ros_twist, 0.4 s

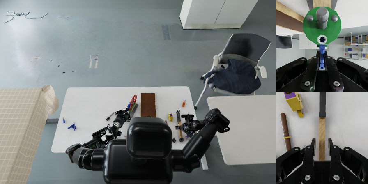R 312 -354 54, 34 0 -94, 2 -100 1, 31. L 419 86 138, 87 -39 -31, 41 91 1, 11. Camera -134 13 1267, 54 -1 -84, 1 -100 2

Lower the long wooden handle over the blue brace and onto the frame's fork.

right_twist: {linear: {x: 0.008, y: 0.001, z: -0.030}, angular: {x: 0.00, y: 0.00, z: 0.00}}
right_gripper: {position: 0.032}
left_twist: {linear: {x: 0.000, y: 0.000, z: 0.000}, angular: {x: 0.00, y: 0.00, z: 0.00}}
left_gripper: {position: 0.000}
